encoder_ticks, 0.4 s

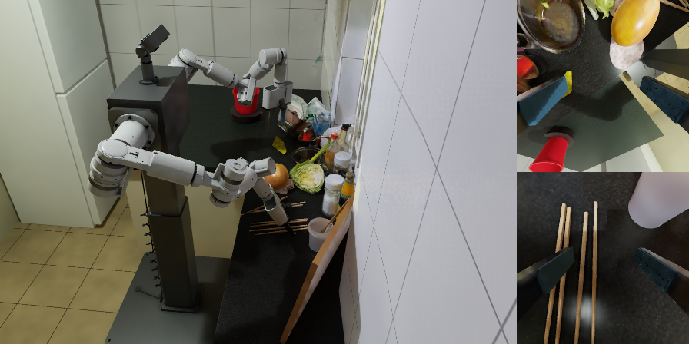R joints -25 102 -3 -56 40 65 62, 506 -46 39, 49 9 -87, 27 -96 5, 82. L joints -141 -66 124 -106 -62 131 -15, 410 421 260, -7 -2 -100, -64 -77 6, 94. Camera 514 -1314 1165, -9 82 -56, 99 10 0
1764,3206,2017,1414,2503,2789,2756,82,448,1293,3461,837,1342,3541,1872,94

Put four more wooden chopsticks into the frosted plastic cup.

1778,3297,2007,1558,2633,2780,2713,81,444,1291,3462,842,1344,3540,1874,94
